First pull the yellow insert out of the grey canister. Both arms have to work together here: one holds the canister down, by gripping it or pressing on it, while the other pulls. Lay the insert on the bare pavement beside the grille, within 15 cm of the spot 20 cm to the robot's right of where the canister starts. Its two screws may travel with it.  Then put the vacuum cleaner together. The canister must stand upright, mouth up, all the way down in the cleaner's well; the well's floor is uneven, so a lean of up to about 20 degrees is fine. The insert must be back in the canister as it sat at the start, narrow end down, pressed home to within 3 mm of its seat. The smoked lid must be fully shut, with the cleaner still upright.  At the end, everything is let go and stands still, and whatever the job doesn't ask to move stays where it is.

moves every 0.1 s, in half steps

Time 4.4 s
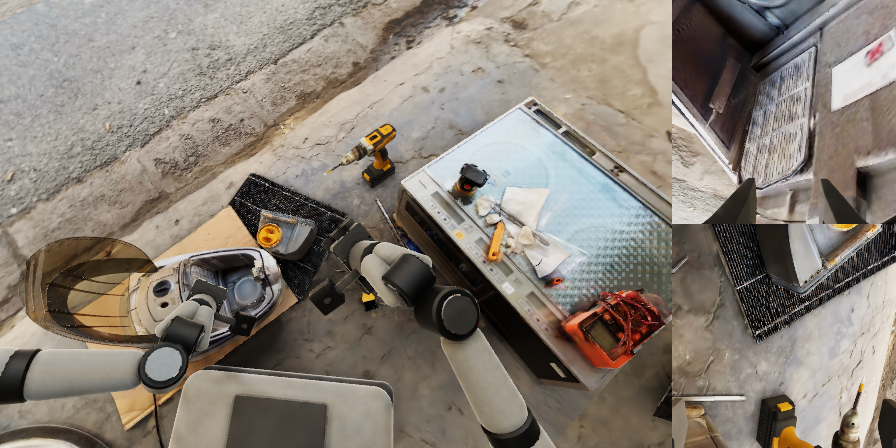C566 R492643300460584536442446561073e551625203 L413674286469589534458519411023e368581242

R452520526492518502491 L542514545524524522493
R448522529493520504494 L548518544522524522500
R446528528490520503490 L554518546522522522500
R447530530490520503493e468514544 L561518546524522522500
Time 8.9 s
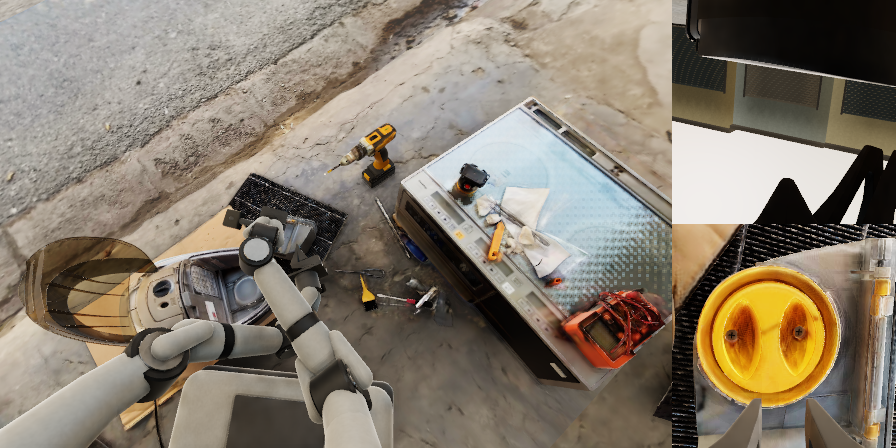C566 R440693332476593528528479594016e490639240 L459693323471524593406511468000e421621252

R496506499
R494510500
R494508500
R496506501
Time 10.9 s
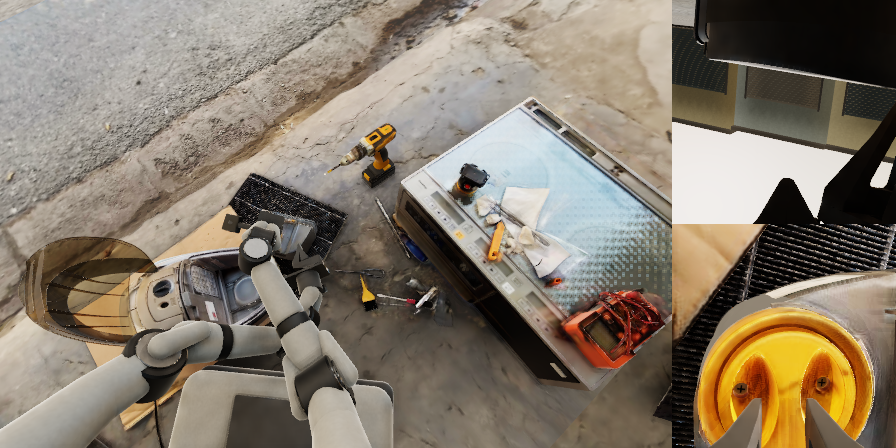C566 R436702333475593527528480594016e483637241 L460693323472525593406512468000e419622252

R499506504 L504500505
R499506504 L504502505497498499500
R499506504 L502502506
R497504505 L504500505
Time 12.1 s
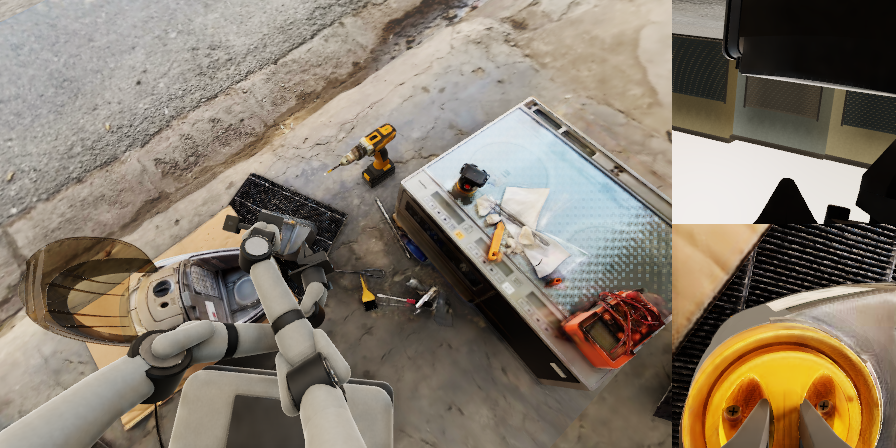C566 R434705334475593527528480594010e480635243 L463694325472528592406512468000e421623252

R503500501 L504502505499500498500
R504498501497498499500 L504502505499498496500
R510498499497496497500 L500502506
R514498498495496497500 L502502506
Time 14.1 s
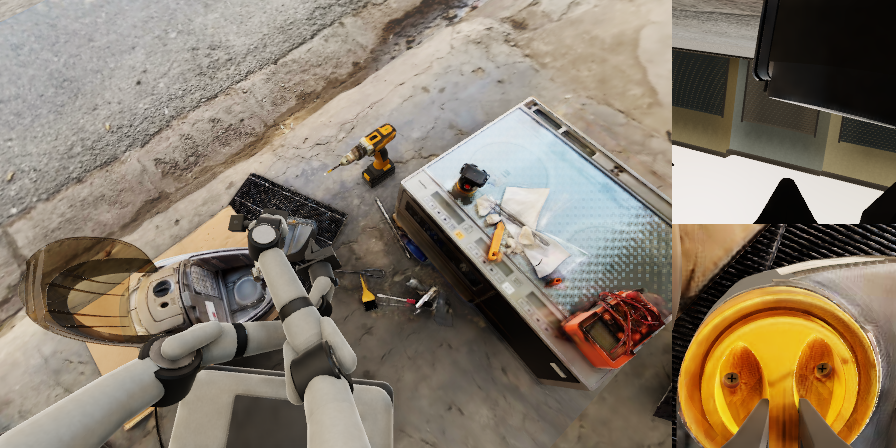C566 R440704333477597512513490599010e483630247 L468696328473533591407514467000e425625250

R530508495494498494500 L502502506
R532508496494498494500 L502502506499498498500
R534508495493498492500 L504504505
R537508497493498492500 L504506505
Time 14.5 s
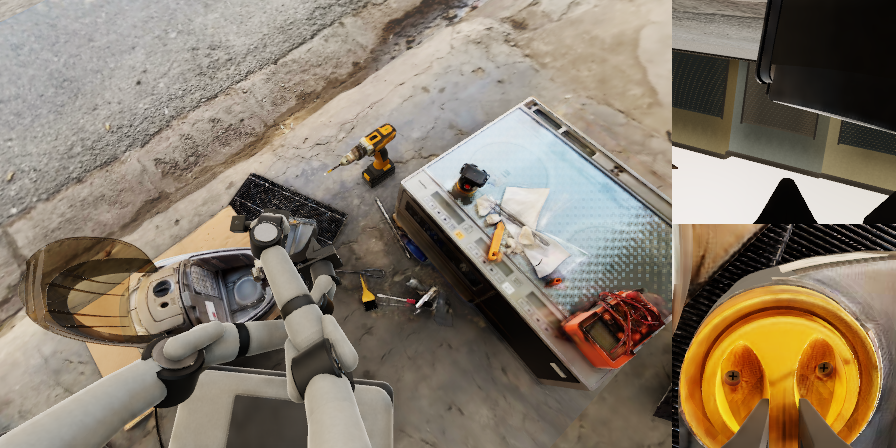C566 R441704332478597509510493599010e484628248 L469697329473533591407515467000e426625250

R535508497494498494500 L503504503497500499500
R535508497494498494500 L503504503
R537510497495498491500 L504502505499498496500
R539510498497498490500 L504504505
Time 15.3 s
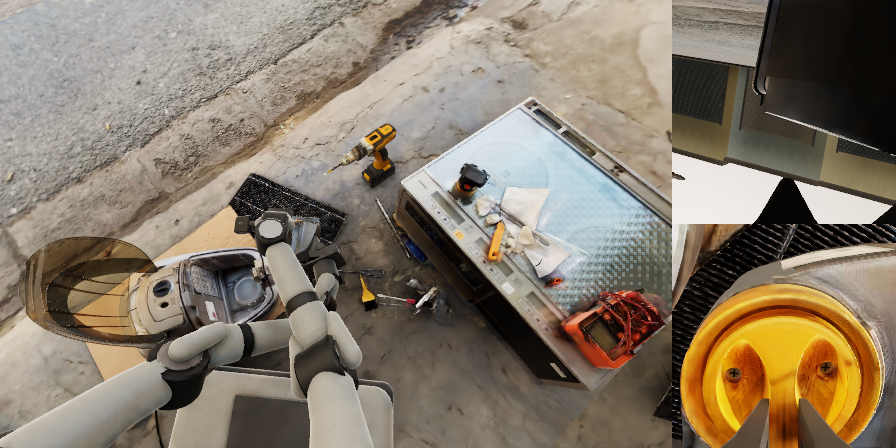C566 R444704331481598505504496600010e485627249 L471698330474535590407516467000e428626249

R539510496499498490500 L501504504
R533510498498500492500
R528510497498502492500
R528510495498502492500
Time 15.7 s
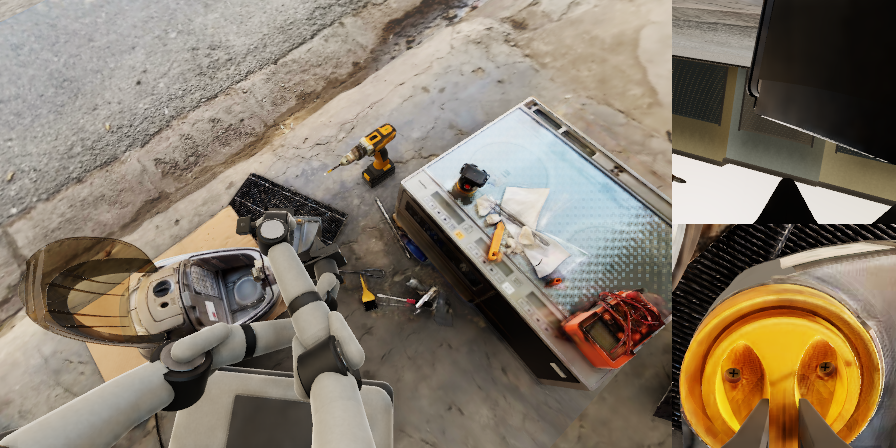C566 R446704331482598505501495600010e486627249 L471698330474535590407516467000e429626249

R528510495498502492500
R528508497498504494500
R527508498498504494500
R525508498498504494500
R522508497498502494500
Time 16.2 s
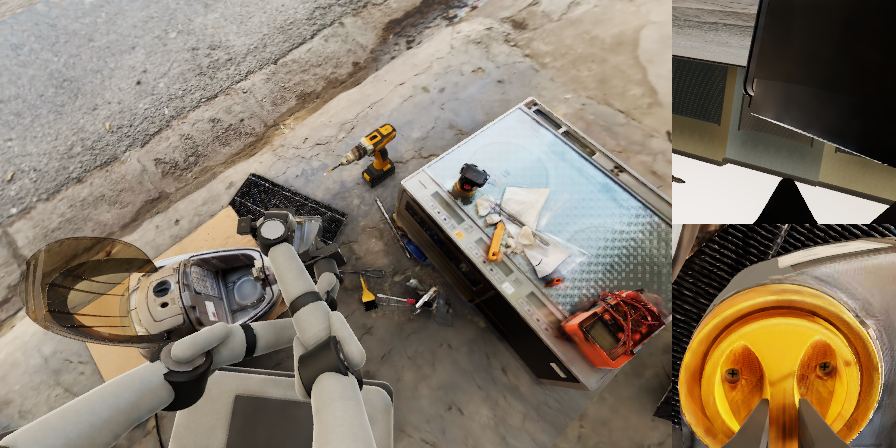C566 R446704331483598505501495600010e487628248 L471698330474535590407516467000e429626249

R522508497498502494500
R534508495498500494500
R544508494498498494500
R554510491496496495500
R550510492496496495500
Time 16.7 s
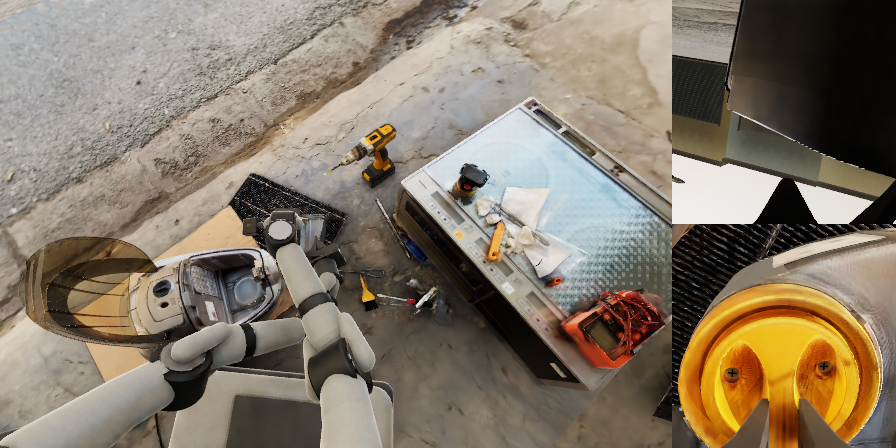C566 R451704331483598504499495600010e491629248 L471698330474535590407516467000e429626249

R542510493
R534508493499500496500
R520508496
R507508496
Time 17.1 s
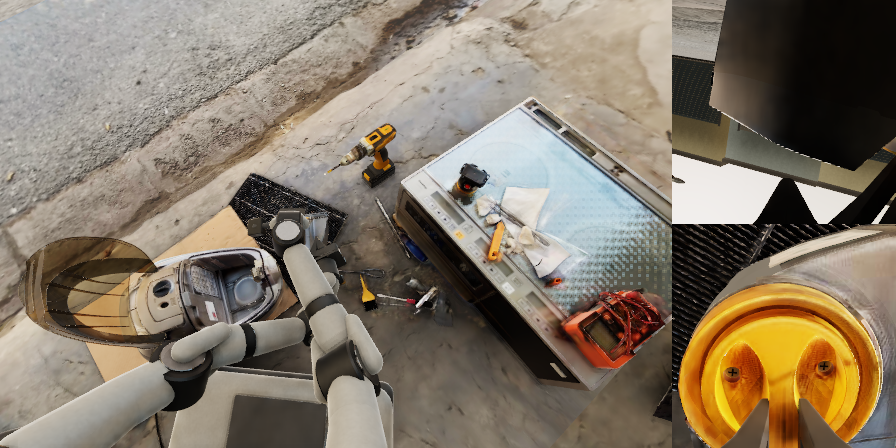C566 R453704331483598504498495600010e493630247 L471698330474535590407516467000e429626249

R496508495
R495506497
R494502500
R492500501
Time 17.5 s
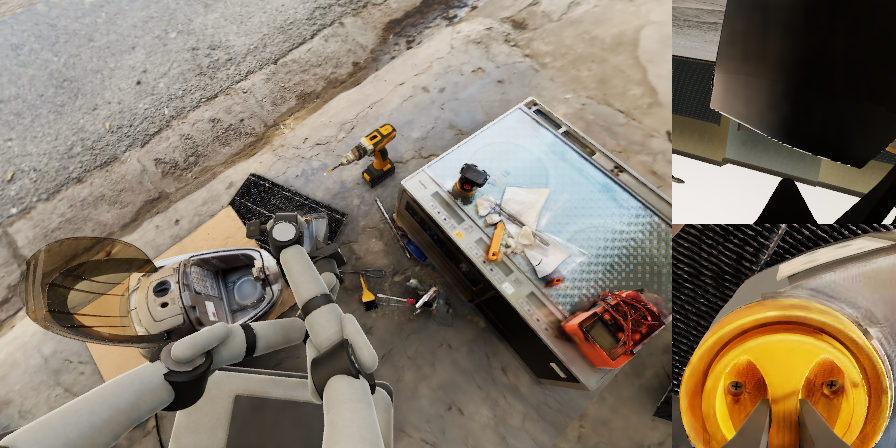C566 R452706330485599503497497600010e491629247 L471698330474535590407516467000e429626249

R492500502
R490498503
R490496501
R490496501
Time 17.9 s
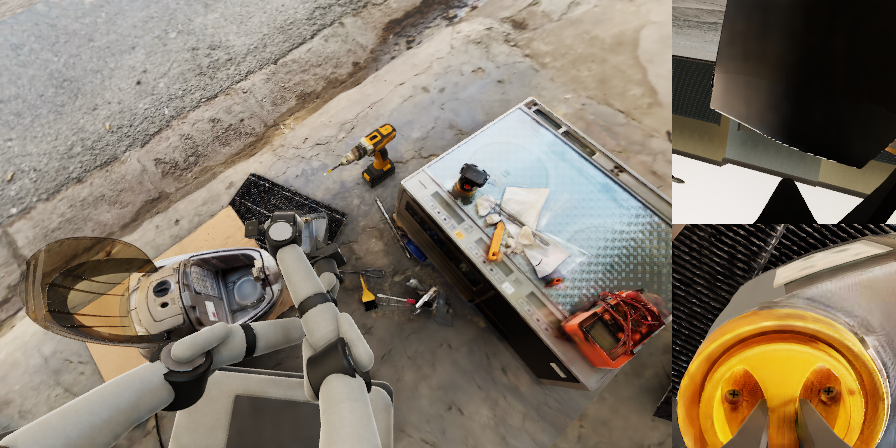C566 R451706330486599503498497600010e490628248 L471698330474535590407516467000e429626249

R494498502
hold
hold
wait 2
L501504502
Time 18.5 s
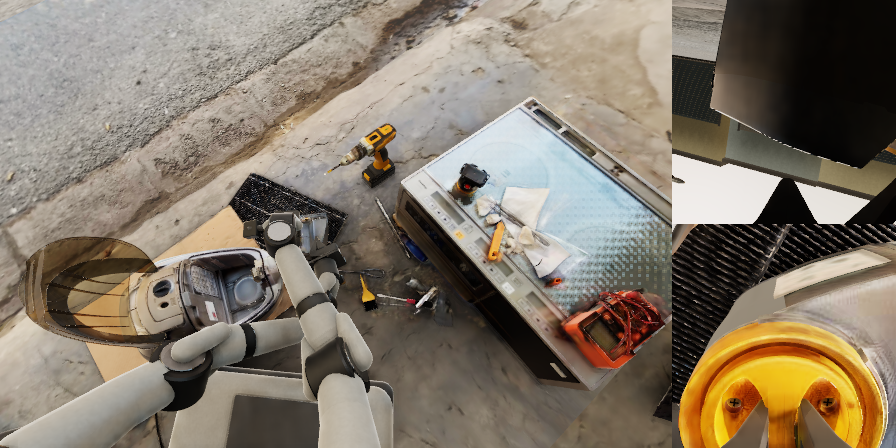C566 R450706330485599503498497600010e489628248 L471698330474535590407516466000e429626249

L499508504
L501510504
L504508501
L504508501
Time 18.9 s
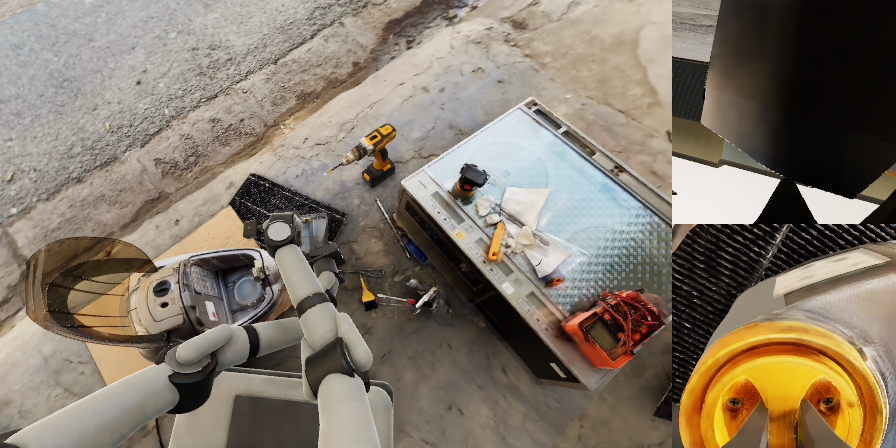C566 R450706330485599503498497600010e489628248 L470700331473536589408516466000e431627248

L507508502
L505508503
L506508500
L506510498
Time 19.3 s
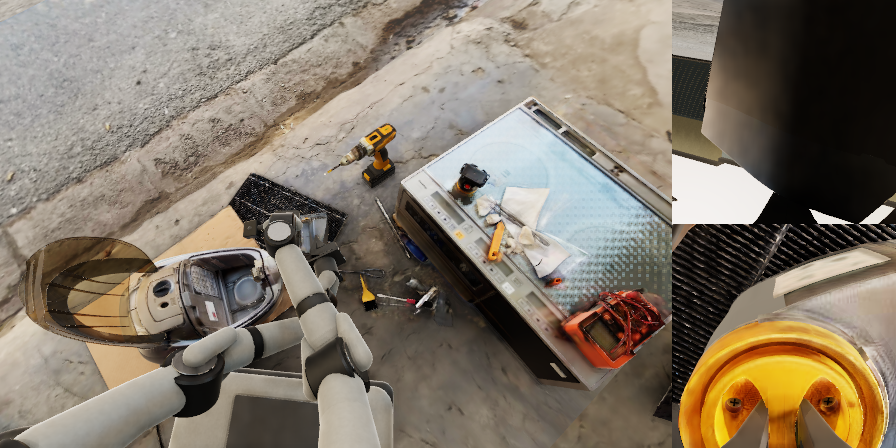C566 R450706330485599503498497600010e489628248 L470702332473535590408517466000e434628246

L504510494
L504514492
L500500500500500500500
L500500500
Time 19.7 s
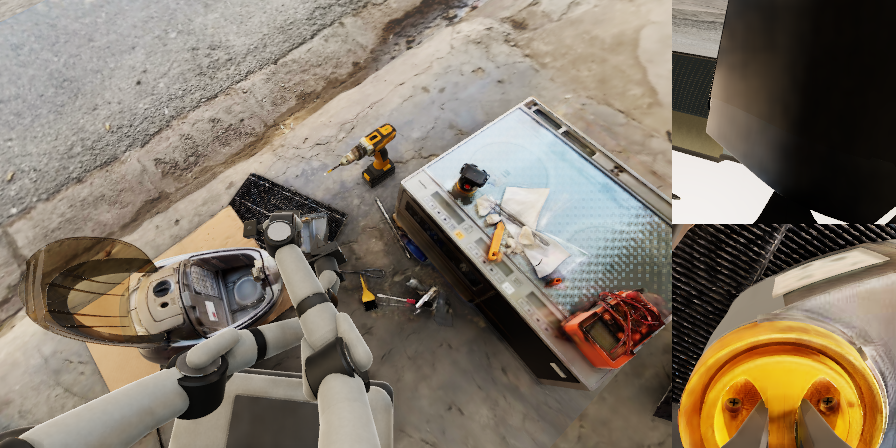C566 R450706330485599503498496600010e489628248 L471702332473534590408517466000e435628246

L504498501
hold
hold
R499500498 L500504500
R497500499 L500510500
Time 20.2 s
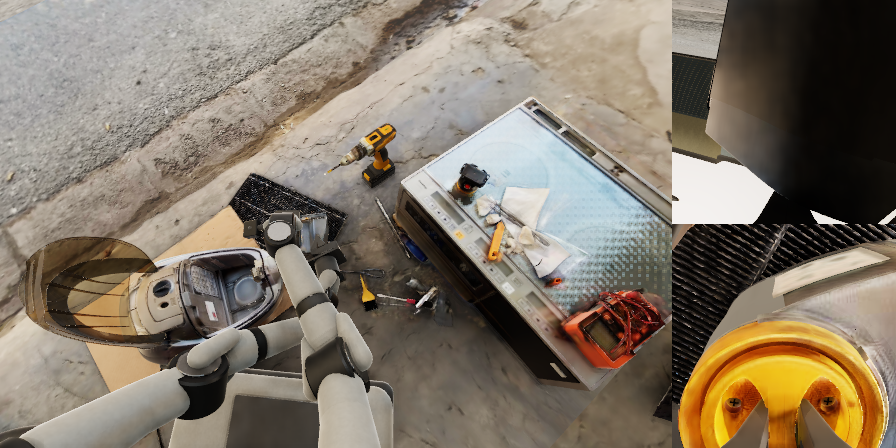C566 R450706330485599503498496600010e489628248 L471702333473534590408517465000e436628246

R499498498500500500490 L499510498
R500498500500500500490 L503508495
R498498501500498500492 L502508493
R498498501500498500492 L502508493
R498500501500500500492 L502508493
R498480501 L501506496
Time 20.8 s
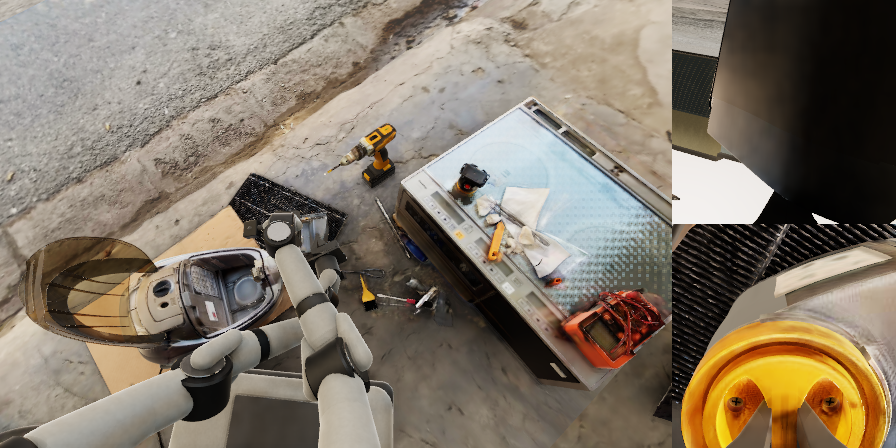C566 R451705330486599503499497600008e490628248 L471702333473534590408518466000e437628245

R500460500 L500508494
R501434502 L500508494
R510424505 L499506496
R508442504 L501506496
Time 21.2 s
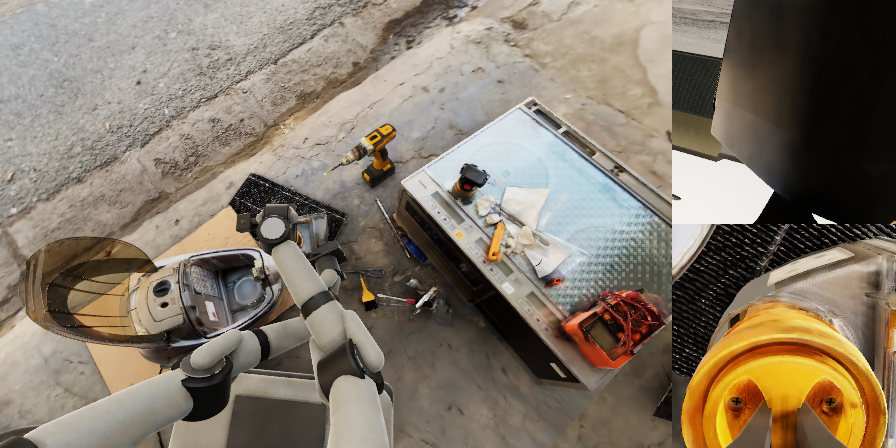C566 R450695330485599503498497600008e494628247 L471702333473534590408518466000e437628245

R513448500 L501508496
R511440494497498499493 L499506496
R510438497e535466510 L500508494
R513430500501494497493e538454515 L500506494
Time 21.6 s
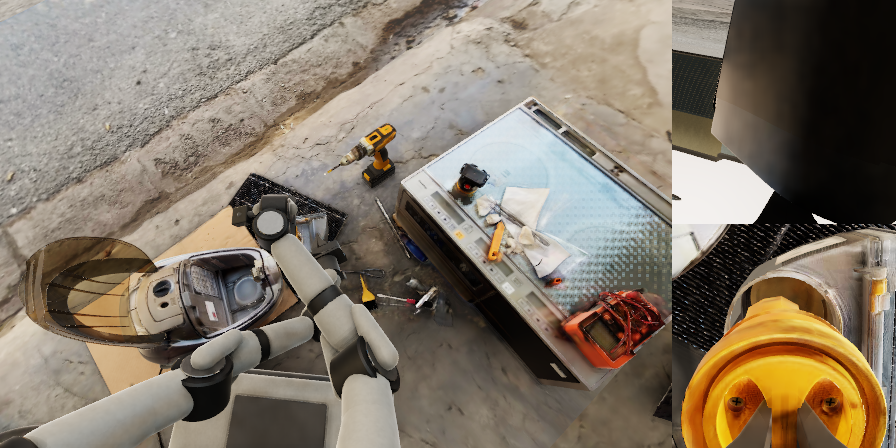C566 R452683329485599502497498600008e500624248 L471702333473534590408518466000e437628245

R519426500501490497493 L501506496
R521434500499492498493 L501506496
R539462496499492498493 L502482480
R559482494499492498493e556464497 L502454466
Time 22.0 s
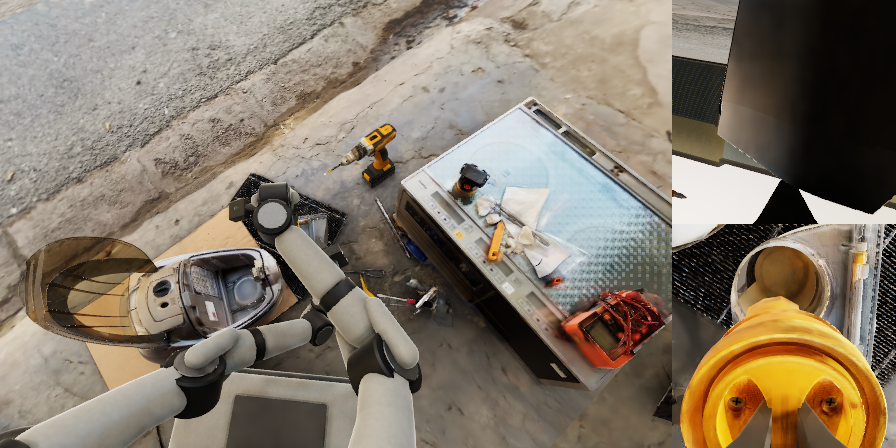C566 R456672328485599501491498600008e508619249 L473701329474536590407517466000e432627247

R572494494497492497493e561458495 L495438470
R580492502502492493493 L467432496499496496500
R577498498501492496492 L449442499491494492500
R574500495500492500492 L444438501489494493500
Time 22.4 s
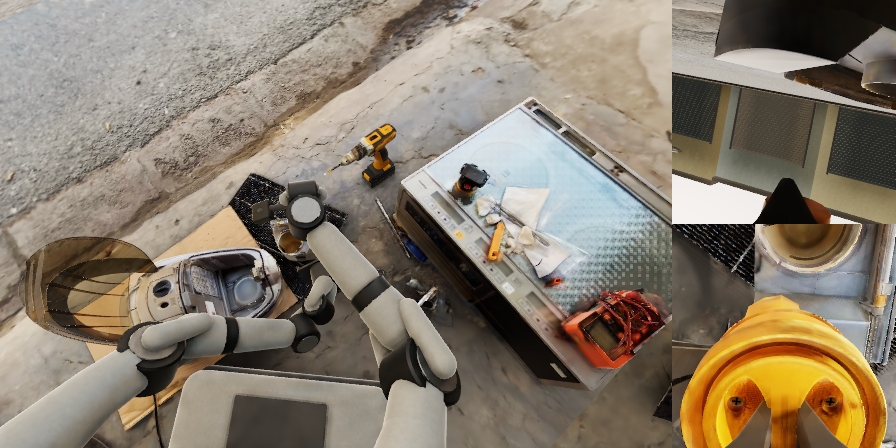C566 R470671327487599499484498599007e518613247 L469690324475543587409519464000e419617255

R554502497e535470491 L454456508497496497500
R561512493499498496495e535466491 L451454511497496497500
R571514486496492493494 L446448503491494492500
R591514490496494495493 L434434511491490492500
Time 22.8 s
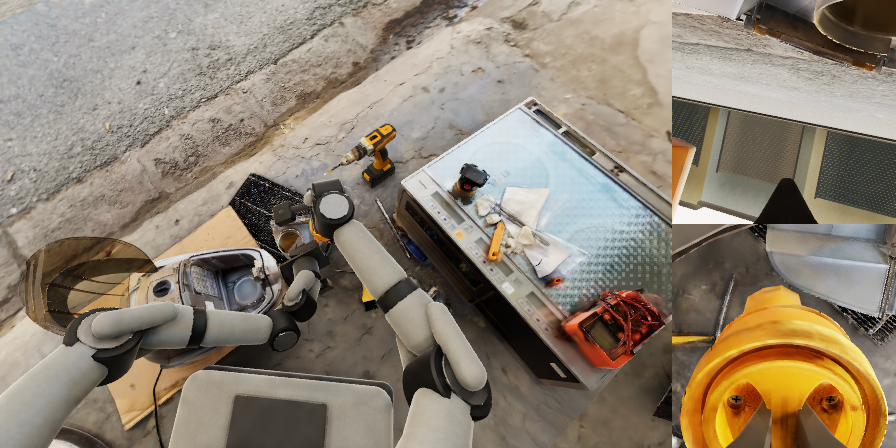C566 R482672326489599499480499598008e525609245 L461681324475550583410521461000e409607258

R553506494499496498492 L460458506496494495500
R539514496500496500492 L463464497492496494500
R541526495500492500492e513486494 L456458487484494490500
R542528495498492501492e511484496 L456446495489496491500
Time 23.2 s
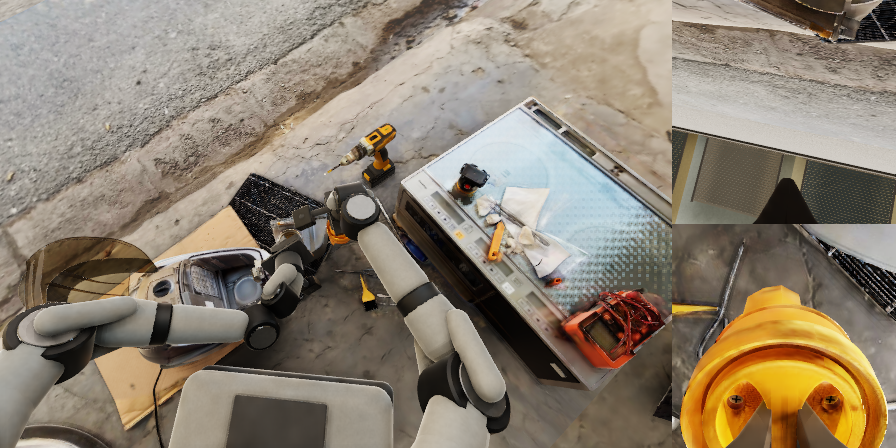C566 R491676325489599497477500597008e528608242 L453673322475558577413522455000e398597259

R541542497 L451450497488494489500
R520554504 L455458483481494487500
R509556501 L462462485482494489500
R494566496 L463462491484492490500
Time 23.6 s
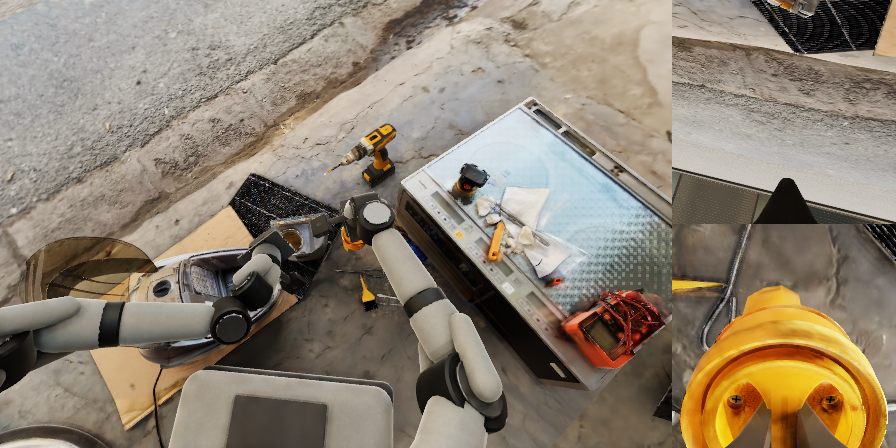C566 R498686325491600496477501597008e528610242 L446666320477568569417523449000e388590256

R492566501 L467468483484494488500
R492570502 L468466479483494487500
R491544499 L475476489489496493500
R489544499 L475476489489496493500
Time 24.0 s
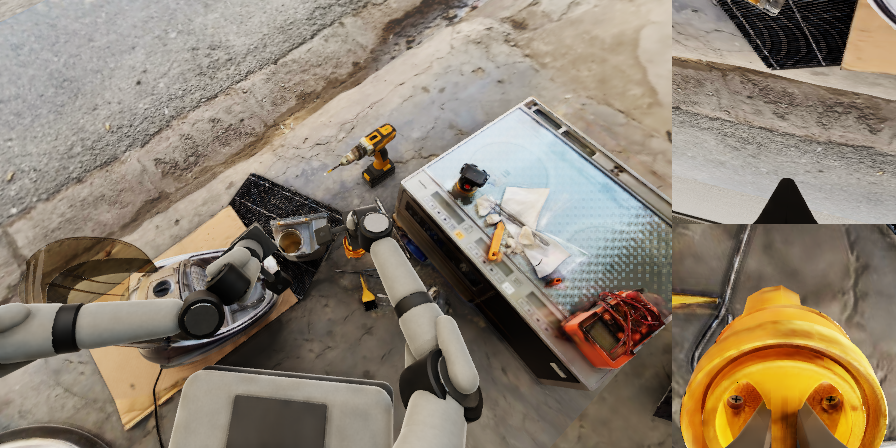C566 R498700324491600496477502597008e523616243 L440661316480578559421523443000e378584251

R494556506 L475474481484496488500
R490570503 L471466480483494487500
R487550494 L474478490491494492500
R484516497 L473472481486494490500
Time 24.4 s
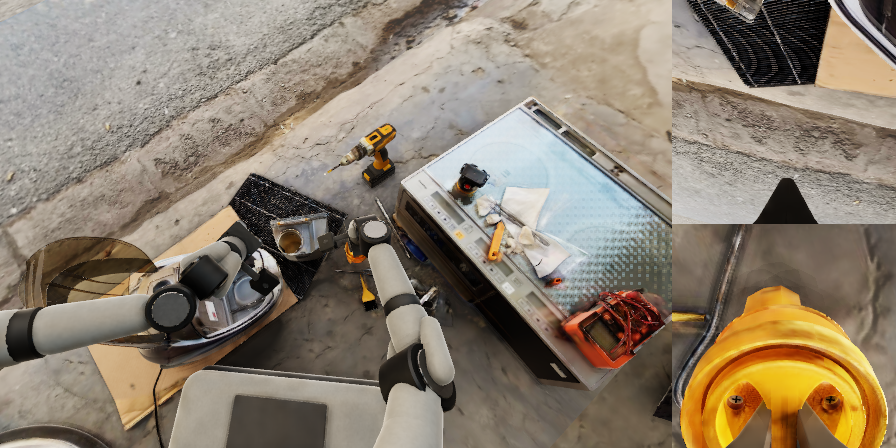C566 R498711323491599495477503597008e517620245 L435656312485586549426522437000e371579246

R490494507 L467460469476492483500
R495490510 L454446473475490481500
R494492508 L445452471474488483500
R494492508 L468474479484494490500
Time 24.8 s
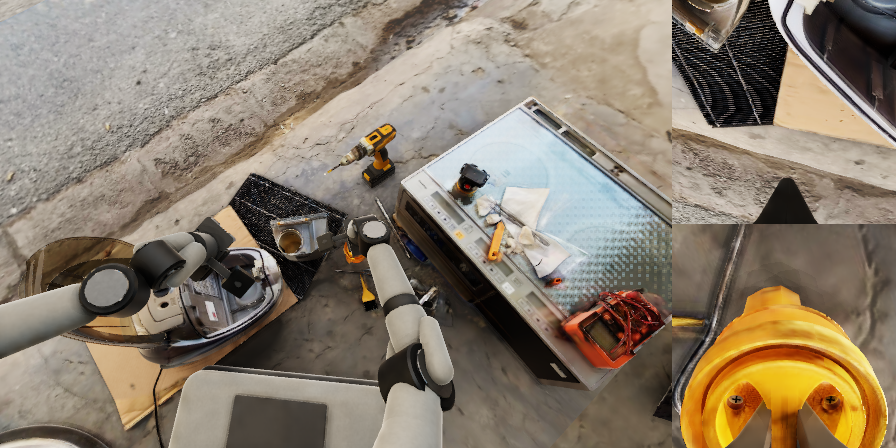C566 R498711323491599495477502597008e517620245 L428648307494595532433520429000e363574237

R496492508 L471474482487496492500
R496492508 L478472476482496489500
R496492508 L469468481484492488500
R498494507 L479482488490496495500
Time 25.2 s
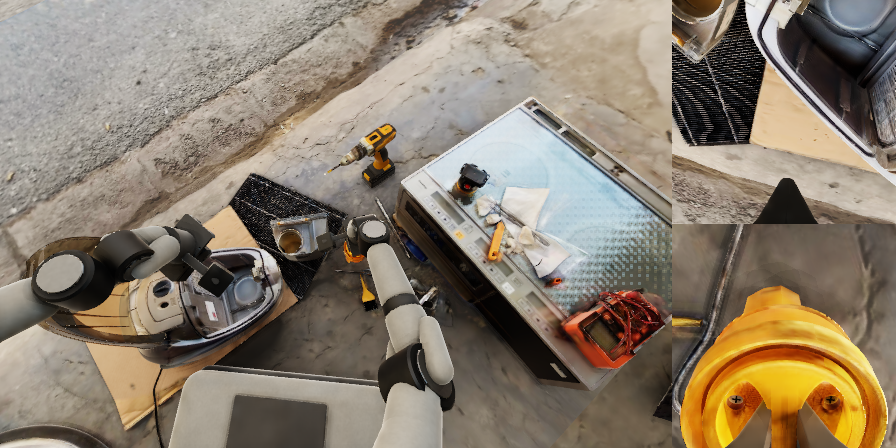C566 R498711324491599496477502597008e517620245 L424643303501598522436517425000e359570232

R497494505 L482486489492498496500
R497496505 L487484485490498495500
R497498503 L482482489492496496500
R497496503 L483486493493496498500
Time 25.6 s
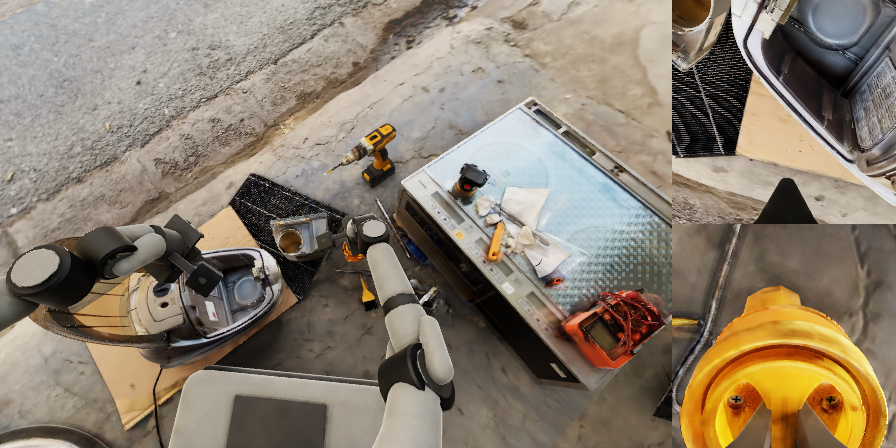C566 R497710324490599496477502597008e517620245 L422641300505599515438515423000e358568229

R497496503 L486488494495496497500
L489488497495498497500
R499498503 L491490497
R499498503 L489490497497498499500
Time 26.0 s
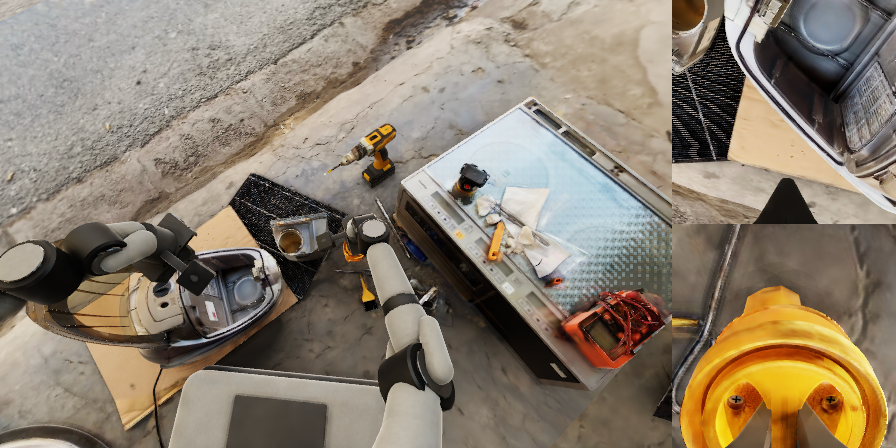C566 R497710324490599496477501597008e517620245 L420639299507599512439514422000e357567228

L489490493495498497500
L491490497
L491494499
L496496499
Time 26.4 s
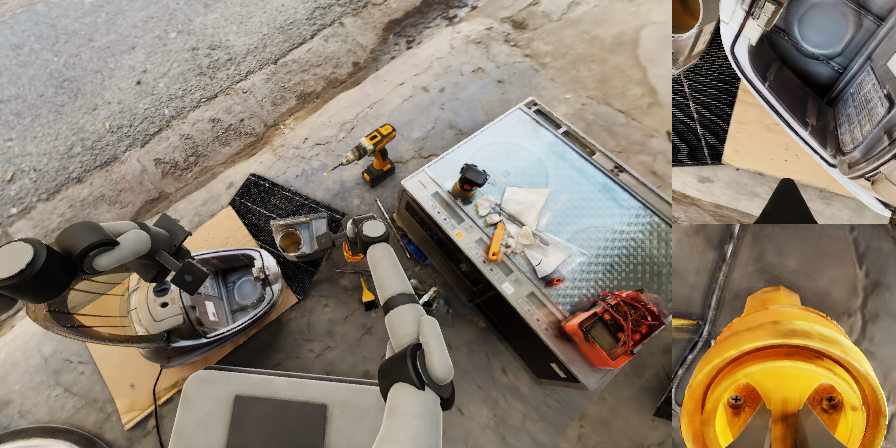C566 R497710324490599496477501597008e517620245 L419638299508599510440513421000e356567227

L497496499
L497496499
L497496499
L497496499
hold
L497496499
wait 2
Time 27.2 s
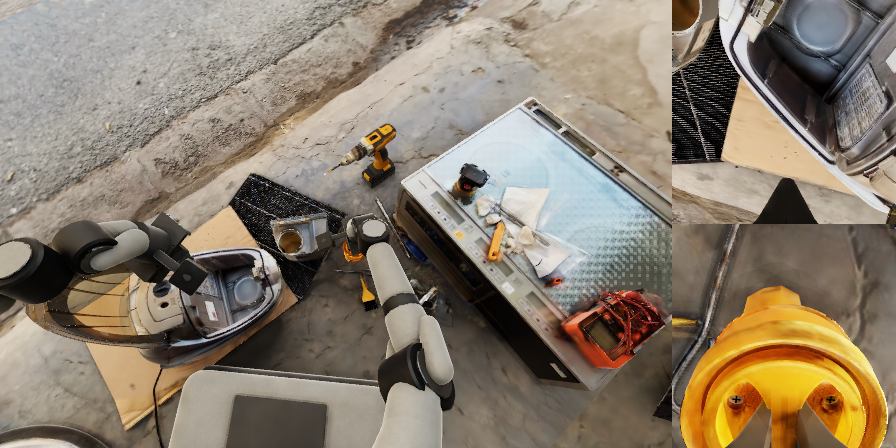C566 R497710324490599496476501597008e517620245 L419638299508599510440513421000e356567226

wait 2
R500504500503500497492
R503508501504500494492
R501512497502500493492
R503516495501502491492
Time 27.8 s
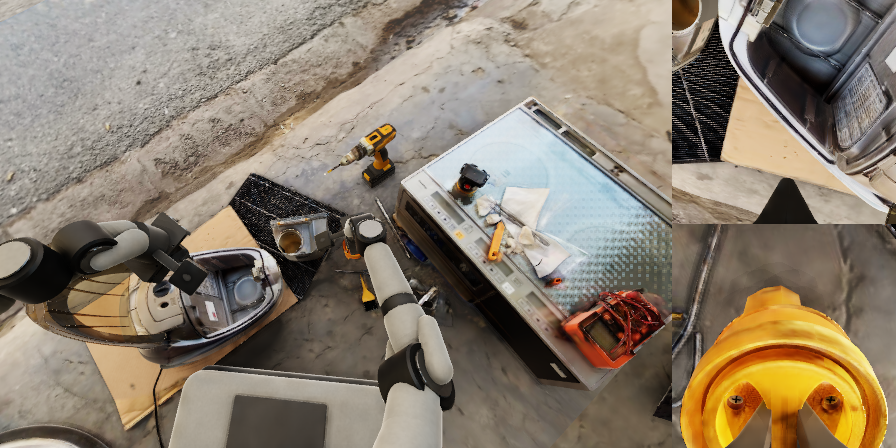C566 R497710326493600500476498597008e517620245 L419638299508599510440513421000e356566226

R503518495502502493492
R500516494503500495492
R498516492
R499520492499500496492
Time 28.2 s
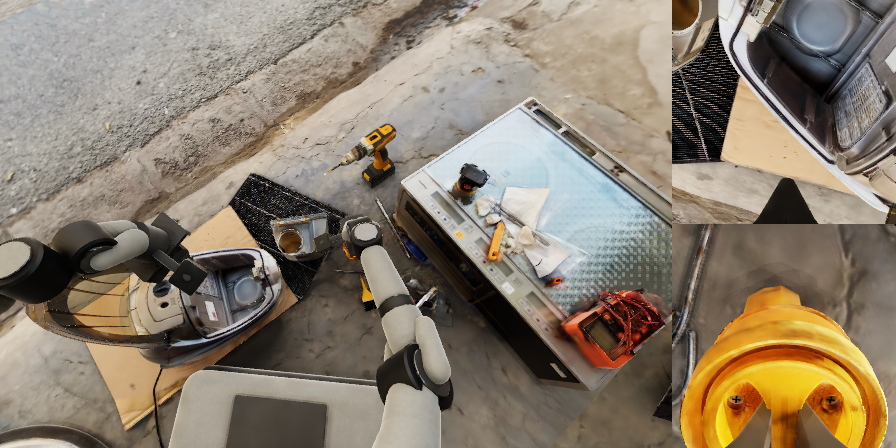C566 R498712326497600502475497597008e516621245 L419638299508599510440513421000e356566226

R502518493
R496516493
R498516494
R500516494
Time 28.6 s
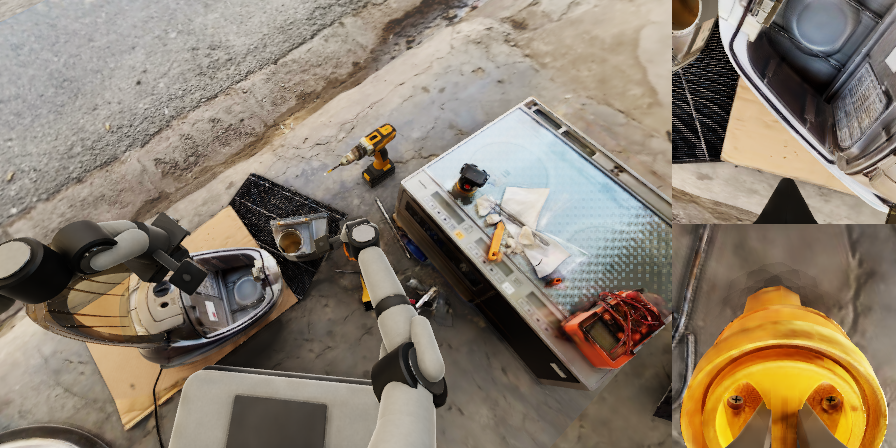C566 R498714326498600502475497597008e515621245 L419638299508599510440513421000e356566226

R500516494
R496518495
R496516495
R500500500
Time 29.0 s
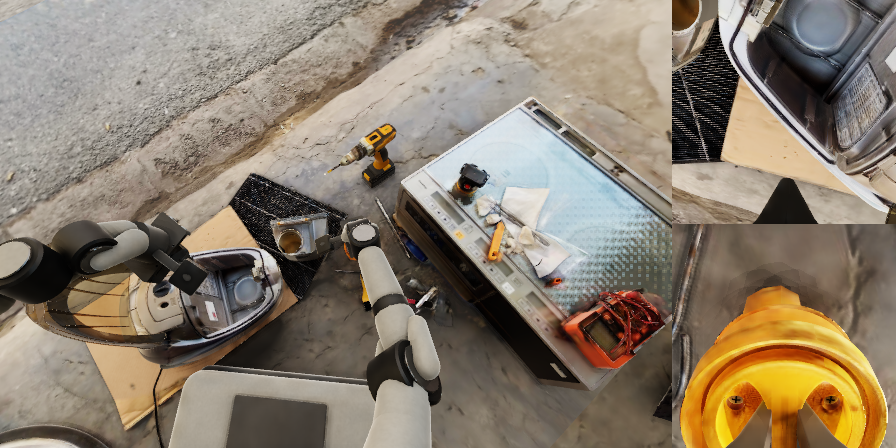C566 R498715326498600502476497597008e513621246 L419638299508599510440513421000e356566226

R500500500
hold
R499504496
R499504496
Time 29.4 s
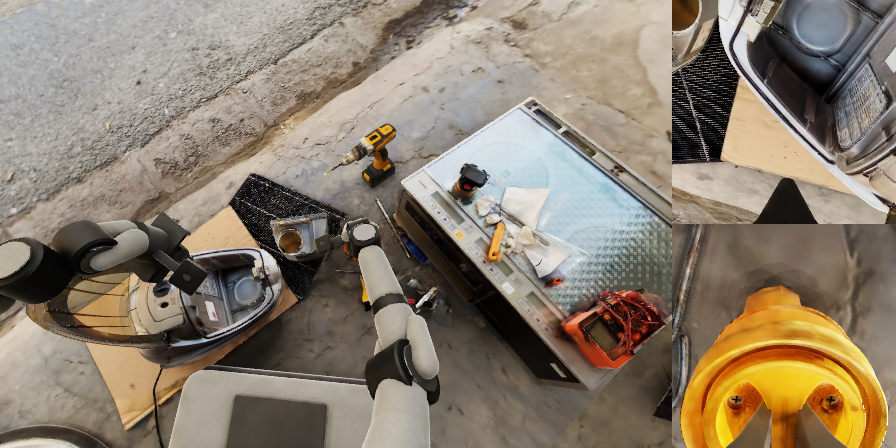C566 R498715327498600502476498597008e512621247 L419638299508599510440513421000e356566226

R501504496
R501504496
R501504496500500500514 L482478495498492494500
R501504496500500500510 L462456491499484490500
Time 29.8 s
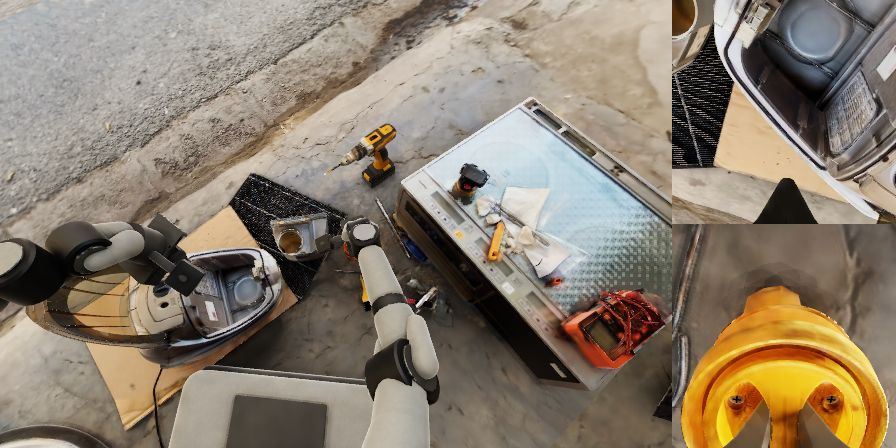C566 R498715327498600502475497597013e512621246 L417636297510599508443513419000e356565224

R501504496500500500507 L446440496503480489500
R501504496 L463458497502486493500
R501478496 L453448492501482489500
R503454495 L439426486500476481500
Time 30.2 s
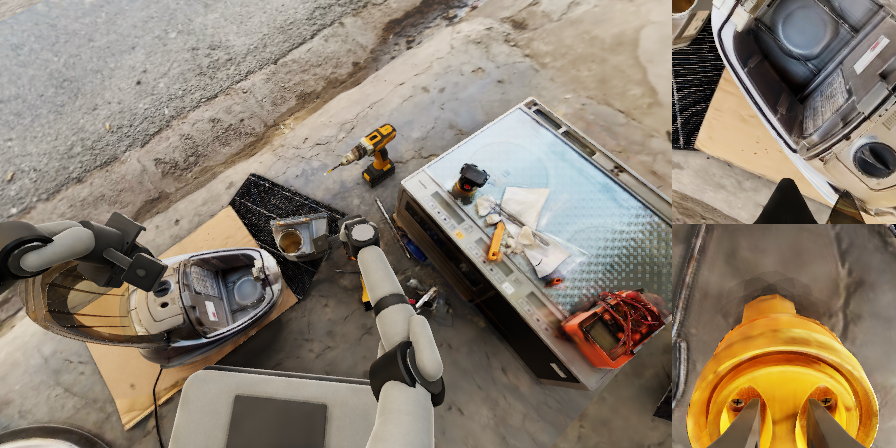C566 R496713327497600503475496597017e514621246 L410627295516598508452515413000e354560215

R508424498498512501500 L413404490502468480500
R515406500498524501500 L411406491503468482500
R498428494496524501500 L425428488501474485500
R482458489497520503500 L436444489500478487500
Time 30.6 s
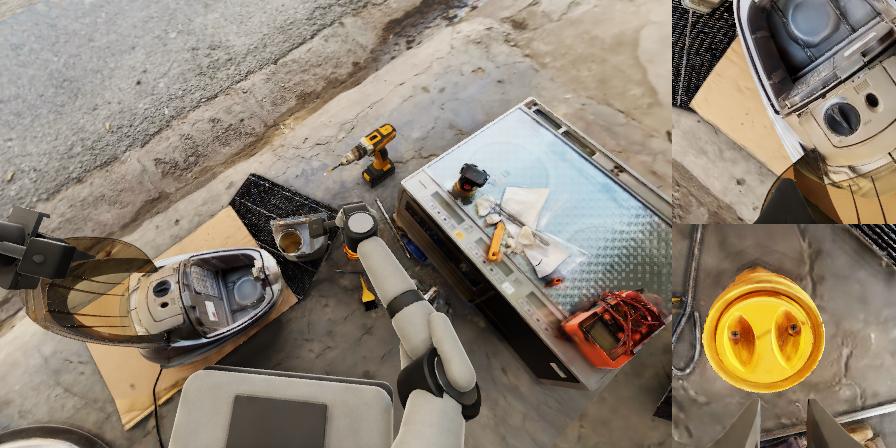C566 R496696328496600505486495599017e523615243 L394610292527595513474521406000e354553198

R469476483495518504500 L439452488500480487500
R476490483494510502500 L460468494502488493500
R464500486494512502505 L453476492502486493500
R440504483495516504505 L447478485498482488500
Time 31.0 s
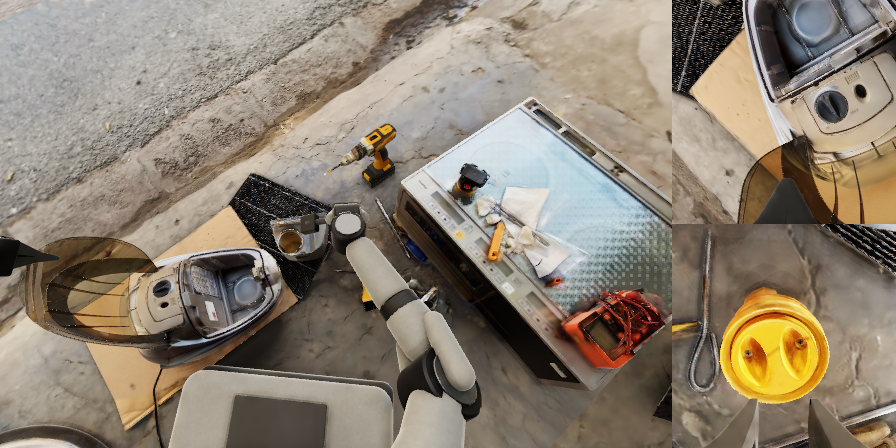C566 R490692327495600504500496600020e522615244 L385602289534593516486522403000e355552190

R416506481496516508500e468528506 L429476481498478488500
R436506483496508508500e477524501 L452486488500486494500
R450514480495510504500 L455494485500488494500
R448510483494518502500 L443498480498484488500
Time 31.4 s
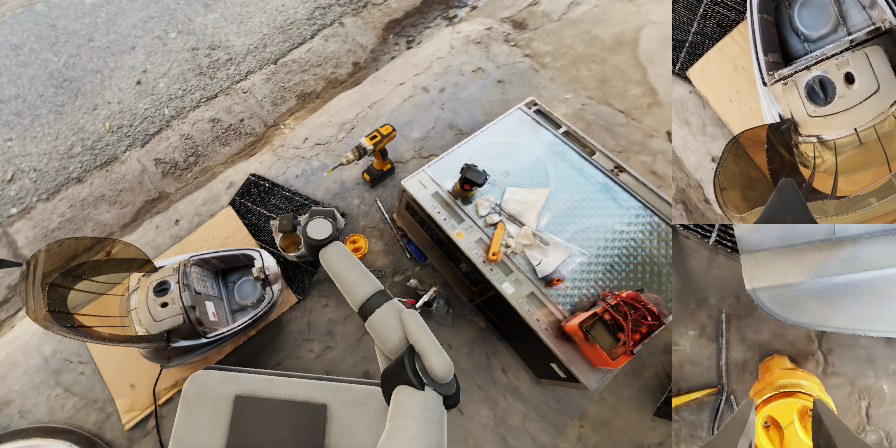C566 R477692325492600504509497600021e517619245 L375599285538590519498522402000e356551184

R432510484495518504500 L421500475498478488500
R438508484497508505500 L444498482499486492500
R443510485497510503500 L455502483499488492500
R443512485497518503500 L448506481501484489500
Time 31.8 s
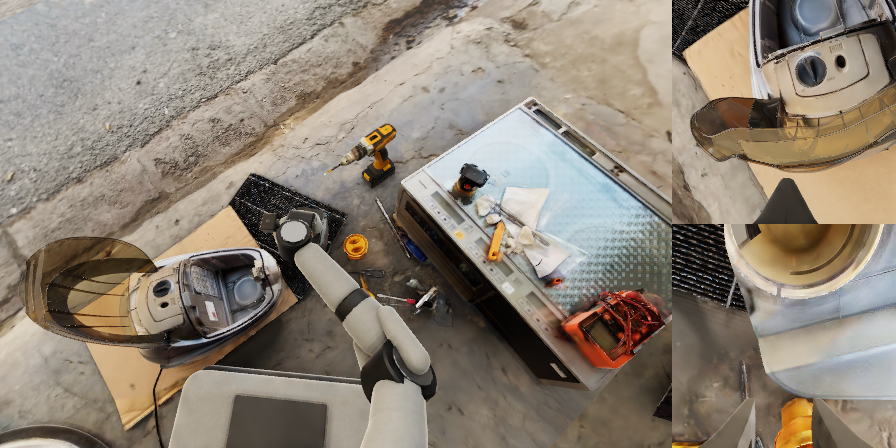C566 R466692324490599504519498598021e510621247 L364599281543587523510521403000e357551180

R425512482497518505500 L431512476498478488500
R443508485497510505500 L451506486499484492500
R450518489499510503506 L467524488500490494500
R452536488498516501506 L466548486499490492500
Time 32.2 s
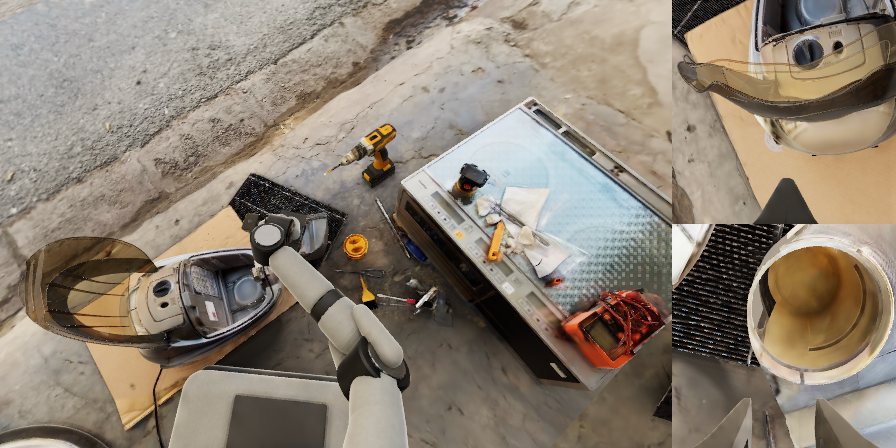C566 R454694323488599505527498596025e502623248 L355602278546585527520519404000e358551177

R454538481494514502500 L465548488498490494500
R467516488497504503500 L479550494499494498500
R494502500 L496560499
L496574495
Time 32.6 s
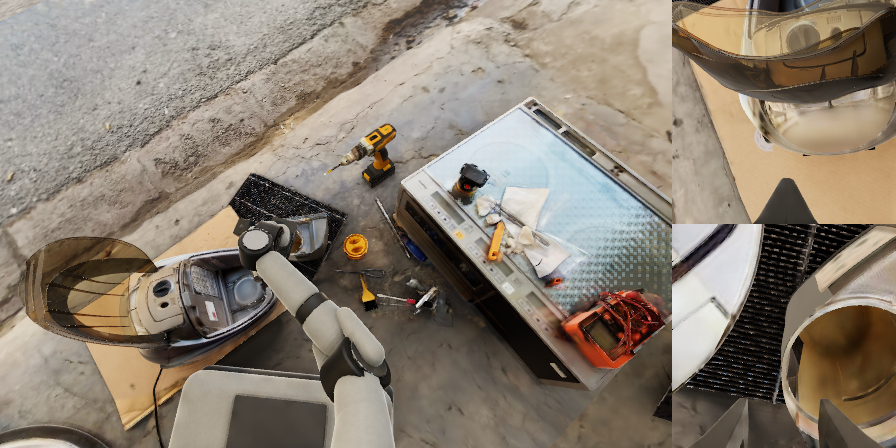C566 R448697321486599504530500595026e496625248 L353613276547583529524519405000e358552178

R505504496 L496548499
R505504496 L497536503
R506504498 L497538503
R505504496 L497546499
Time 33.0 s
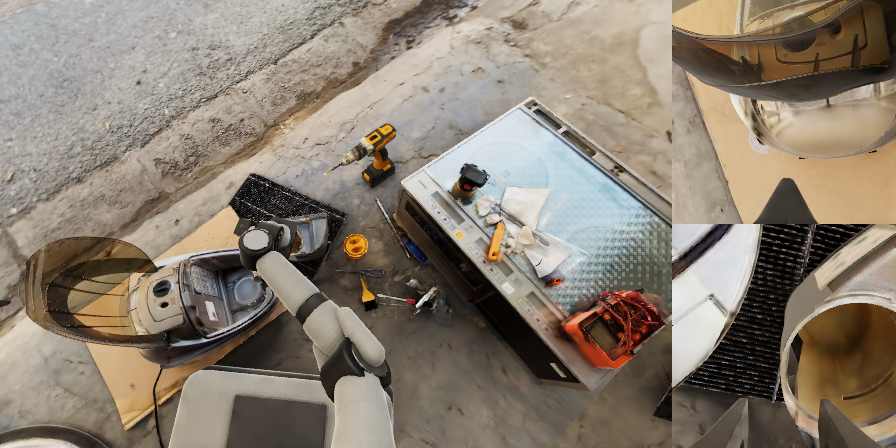C566 R448697321486599504530500595026e496625248 L353621276547583529524519405000e357553180

R503504497 L497538499
R503504497 L496528499
R503504497 L496524499
R503504497 L496522499
